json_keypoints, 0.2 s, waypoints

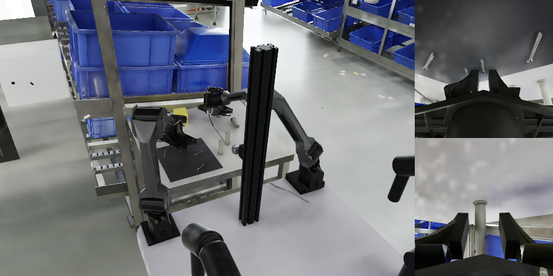R 520 -145 30, 61 -42 -67, 58 82 1, 36. L 341 99 17, 48 -33 -81, 56 83 -1, 15. Camera -811 448 870, 77 -31 -56, -38 -93 0
{"right": {"points": [446.5, -94.6, 109.7, 504.2, -168.1, 29.5, 536.3, -122.7, 30.2]}, "left": {"points": [283.0, 138.8, 114.1, 350.9, 113.6, 16.9, 331.3, 84.3, 17.1]}}

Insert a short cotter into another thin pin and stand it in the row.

{"right": {"points": [446.3, -94.1, 109.9, 514.2, -153.4, 30.0, 525.8, -137.2, 30.4]}, "left": {"points": [280.2, 139.0, 111.4, 342.6, 109.5, 12.7, 331.5, 92.6, 12.8]}}
